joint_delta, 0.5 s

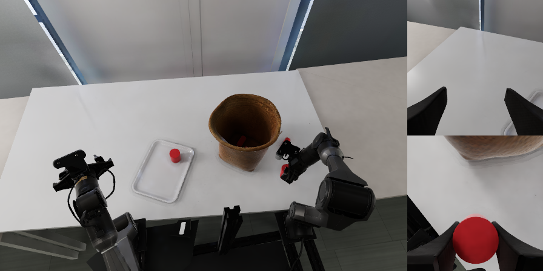R joints -17 76 -33 18 60 -81, 174 -298 88, 1 27 -96, 78 -61 -17, 44. L joints 27 28 -34 2 43 -2, 172 393 280, 75 44 -50, 46 -88 -10, 79. Camera -182 21 972, 53 -1 -85, -6 -100 -2

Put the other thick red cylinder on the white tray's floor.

R664421563499538653456 L500500500500500500501
